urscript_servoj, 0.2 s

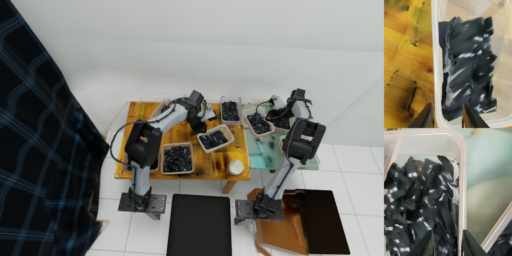R joints -19 124 98 -50 -24 -36, 467 -354 72, 34 31 -89, 38 -91 -17, 25. L joints -29 110 85 -46 21 30, 351 4 110, 10 -46 -88, -89 -43 13, 25. Camera -163 42 969, 52 2 -86, 6 -100 1
servoj([-0.3322, 2.1628, 1.7149, -0.8728, -0.4156, -0.6367]) # right
rq_move(190) # right
servoj([-0.4991, 1.9196, 1.4889, -0.8055, 0.3662, 0.5260]) # left
rq_move(189) # left

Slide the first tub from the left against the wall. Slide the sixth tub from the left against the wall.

servoj([-0.2993, 2.2163, 1.7278, -0.7532, -0.3843, -0.5705]) # right
rq_move(187) # right
servoj([-0.5145, 1.9960, 1.4478, -0.6580, 0.3458, 0.4856]) # left
rq_move(187) # left
